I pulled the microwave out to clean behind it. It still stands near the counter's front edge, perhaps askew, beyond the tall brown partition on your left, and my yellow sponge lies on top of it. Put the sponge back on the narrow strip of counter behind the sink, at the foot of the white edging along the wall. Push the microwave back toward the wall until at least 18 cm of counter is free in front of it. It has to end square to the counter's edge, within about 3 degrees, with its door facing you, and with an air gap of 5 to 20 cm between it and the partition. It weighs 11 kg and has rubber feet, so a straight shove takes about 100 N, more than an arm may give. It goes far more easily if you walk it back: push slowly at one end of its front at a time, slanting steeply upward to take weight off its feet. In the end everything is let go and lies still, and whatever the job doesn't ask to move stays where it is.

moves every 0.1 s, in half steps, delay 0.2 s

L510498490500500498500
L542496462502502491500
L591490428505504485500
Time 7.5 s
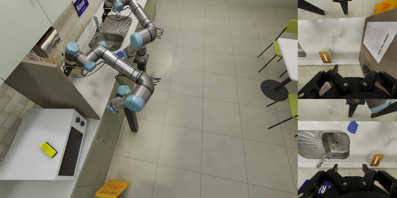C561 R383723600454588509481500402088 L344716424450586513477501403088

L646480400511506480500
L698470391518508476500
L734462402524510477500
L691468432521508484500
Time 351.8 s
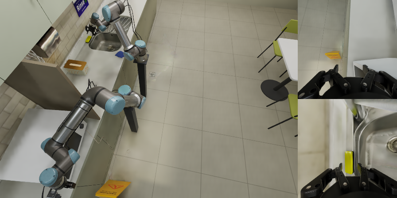C561 R306805651448585510583553483058 L358777237481597485403484515087

L476492504
L476492504
L474492505
L474492505
L474492505
L474492505
L474492505
L500500500500500500500
hold
L502500500
L504500499
L510508500
L513508502
L515508503
L515504503500502502500
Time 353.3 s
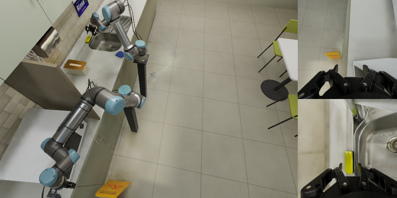C561 R306805651448585510583553483058 L358777237481597485402484515087

L511504504
L509506502
L506506501
L504508501
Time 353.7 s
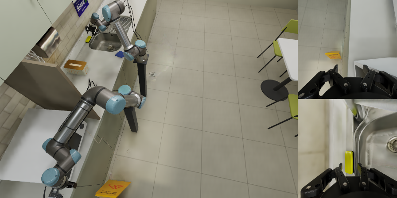C561 R306805651448585510583553483058 L360778237481597486403483515088

L502508500
L502508500
L502506500
L502508500
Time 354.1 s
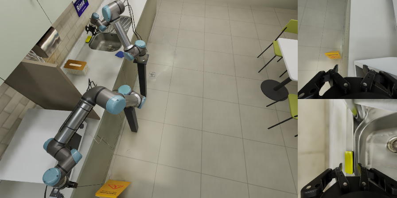C561 R306805651448585510583553483058 L360779237480597486403483516088

L502508500
L502510500
L502510500
L502512500
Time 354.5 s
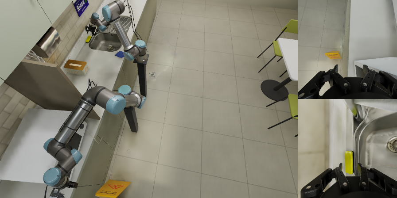C561 R306805651448585510583553483058 L360779237480597486403483516088

L502512500
L502512500
L502512500
L502510500
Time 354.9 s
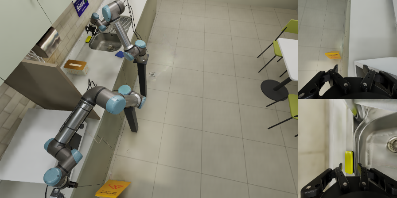C561 R306805651448585510583553483058 L360780237480597485403483516088

L502508500
L502506500
L502506500
L502504500
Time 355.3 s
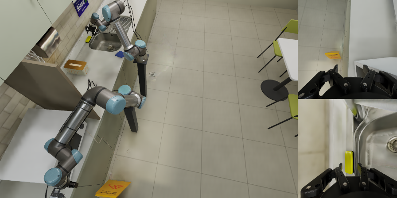C561 R306805651448585510583553483058 L360781237480597485403483516088

hold
hold
L496496501
L490492500
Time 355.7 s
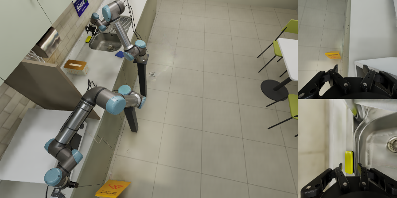C561 R306805651448585510583553483058 L360781237480597486403483516088

L488492500
L486492501
L486492501
L490494500
L492496501
L492496501
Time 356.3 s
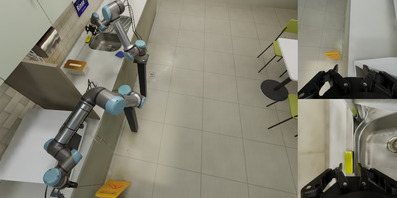C561 R306805651448585510583553483058 L359781237480597486403483516088

L494496501
L494496499
L494496499
L496498499
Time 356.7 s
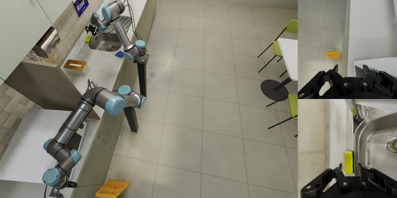C561 R306805651448585510583553483058 L359781237480597486403483516088

L496498499
L494498501
L494498501
L494498501
L494496501
L492496501
L492496501
L492496501
L492496501
L492496501
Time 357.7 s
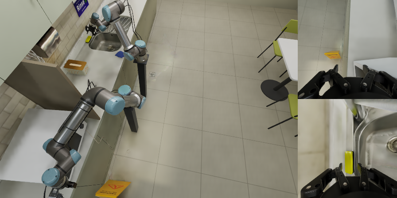C561 R306805651448585510583553483058 L358781237481597486403483515087

L490496502
L490496502
L490496502
L490494502
L488494502
L488494502
L488494502
L488494502
L488494502
L486494503
L486494503
L486494503
L486494503
L484494503
L484492503
L484492503
L484492503
L484492503
L482492503
L482492503
L482492503
L482492503
L482492503
L482492503
L482492503
L482492503
L482492503
L482492503
L482492503
L482492503
L482492503
L482492503
L482492503
L482492503
L482492503
L480492502
L480490502
L480490502
L480490504
L480492504
L480492504
L480492504
L480492504
L480492504
L480492504
L480492504
L480492504
L480492504
L480492504
L480492504
L480490504
L480490502
L478490502
L478490504
L478490504
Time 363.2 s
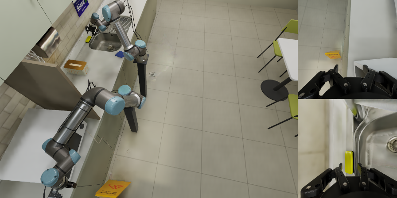C561 R306805651448585510583553483058 L358780237482597486402484515087

L478490504
L478490504
L478492504
L478492504
L478492504
L478492504
L478492504
L478492504
L478492504
L478492504
L478492504
L478492504
L478492504
L478490504
L476490504
L476490504
L476490504
L476490504
L476490504
L476490504
L476490504
L476490504
L476490504
L476492504
L476492504
L476492504
L476492504
L476490504
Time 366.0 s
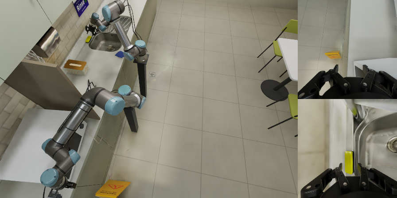C561 R306805651448585510583553483058 L358780237482597486402484515087

L476490504
L476490504
L476490504
L476490504
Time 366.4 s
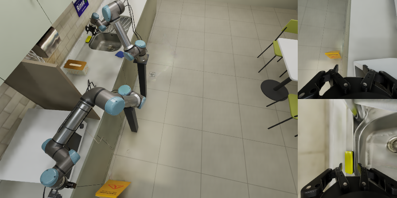C561 R306805651448585510583553483058 L358779237482597486402484515087

L474490505
L474490505
L474490505
L476490504
L476492504
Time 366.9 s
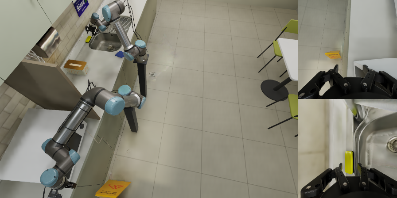C561 R306805651448585510583553483058 L358779237482597486402484515087

L476492504
L476492504
L476492504
L476492504
L476492504
L476492504
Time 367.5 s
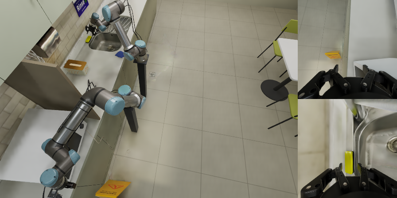C561 R306805651448585510583553483058 L358779237482597486402484515087

L476492504
L477492506
L477492506
L477492506
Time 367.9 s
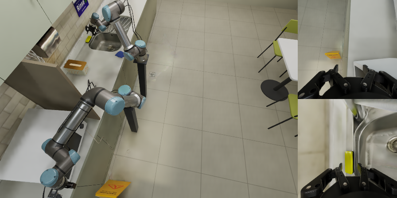C561 R306805651448585510583553483058 L358779236481597486402484515087

L476492504
L474492505
L474490505
L474490505
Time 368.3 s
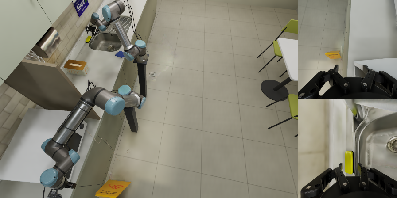C561 R306805651448585510583553483058 L358779237482597486402484515087

L474490505
L474490505
L474492505
L474492505
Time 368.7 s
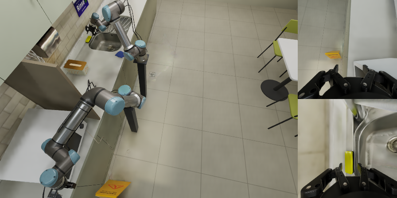C561 R306805651448585510583553483058 L358779237482597486402484515087

L474492505
L475492507
L475492507
L474492505
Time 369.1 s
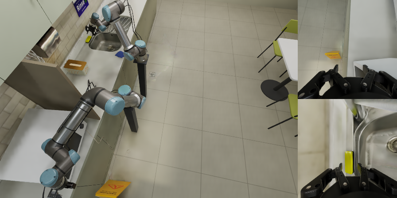C561 R306805651448585510583553483058 L358779236482597486402484515087

L474492505
L474492505
L475492507
L475492507
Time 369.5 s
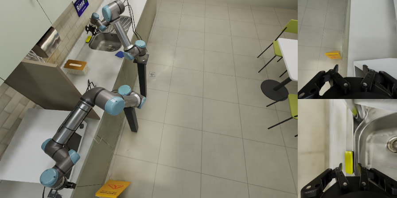C561 R306805651448585510583553483058 L358779236482597486402484515087

L474492505
L474494505
L474492505
L472492505
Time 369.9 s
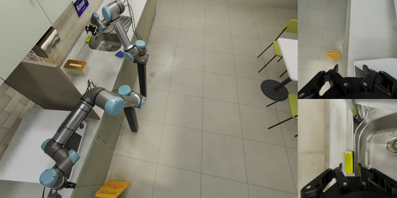C561 R306805651448585510583553483058 L358779237482597486402484515087

L472492505
L472492505
L500500500500500500500
hold
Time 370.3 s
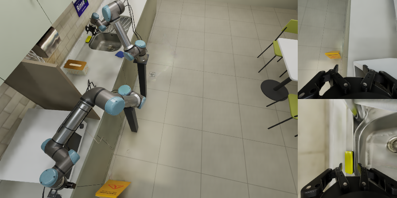C561 R306805651448585510583553483058 L358779236482597486402484515087

L502500500
L504500499
hold
L514500499500500500474
L526500497500500500474
L526500497500500500474
L532498498
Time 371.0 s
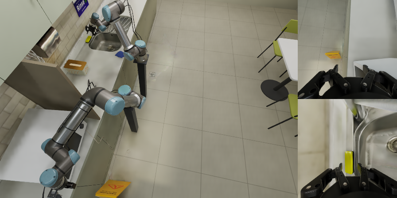C561 R306805651448585510583553483058 L358779236482597486402484515088

L532494498500500500473
L532494498500500500485
L532496498500500500470
L532496498500500500470
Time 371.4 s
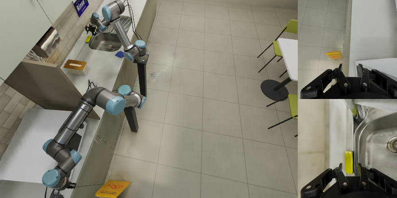C561 R306805651448585510583553483058 L362779236482597486402484515061

L530496499500500500481
L528496499500500500485
L526496499498500502481
L524496500498500502484
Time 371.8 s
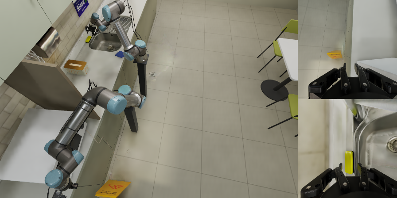C561 R306805651448585510583553483058 L365779236482597486402484515035

L522496500498500502484
L520496498500500500485
L518496499
L516496499
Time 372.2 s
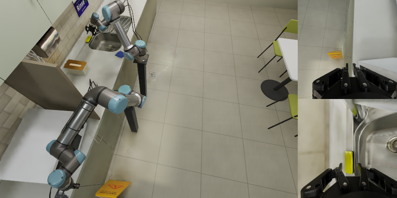C561 R306805651448585510583553483058 L368779236482597486402484515017

L514496499
L514494499500500500485
L514494499498500500485
L512494500498500500485
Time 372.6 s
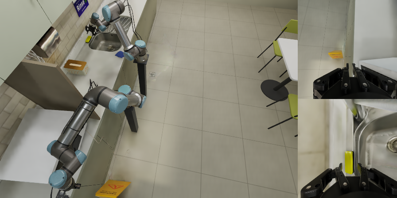C561 R306805651448585510583553483058 L369779235482597486402484515016

L512496500
L512496500
L512496500
L512496500
